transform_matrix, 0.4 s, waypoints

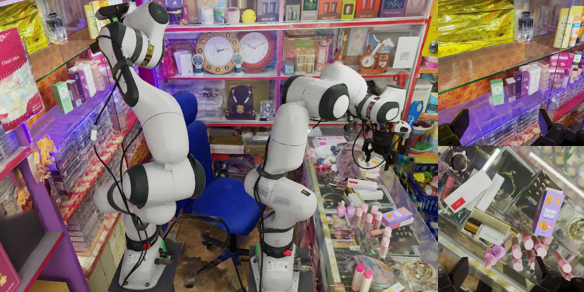R 371 -684 251, -6 3 -100, -76 -65 3, 84. L 270 367 802, 51 76 -40, 83 -56 0, 89. Camera -889 -178 1111, 85 11 -52, 10 -99 -5
right matrix: 0.644 -0.763 -0.063 0.371 -0.763 -0.646 0.028 -0.684 -0.062 0.030 -0.998 0.251; gripper: 0.084
left matrix: 0.226 0.831 0.509 0.270 0.331 -0.557 0.762 0.367 0.916 -0.003 -0.401 0.802; gripper: 0.089

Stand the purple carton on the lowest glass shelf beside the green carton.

right matrix: 0.433 -0.896 -0.094 0.305 -0.879 -0.443 0.176 -0.788 -0.200 0.007 -0.980 0.176
left matrix: 0.227 0.830 0.509 0.270 0.332 -0.557 0.761 0.367 0.915 -0.004 -0.402 0.802
